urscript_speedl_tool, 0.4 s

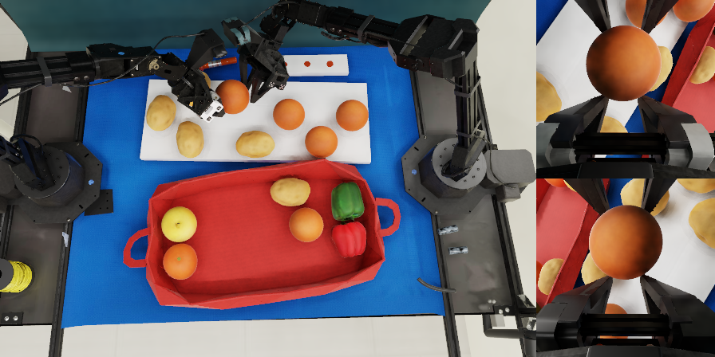R -45 849 470, -44 70 -56, -47 35 81, 34. L -114 841 432, 51 86 -2, 52 -32 -79, 35. Camera 977, 0 95 30, 100 0 0

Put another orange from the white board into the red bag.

speedl(in_tool([0.067, -0.201, 0.132, -0.33, 0.00, -0.16]), a=5) # right
rq_move(118) # right
speedl(in_tool([-0.150, 0.197, -0.015, 0.26, 0.01, 0.24]), a=5) # left
rq_move(117) # left
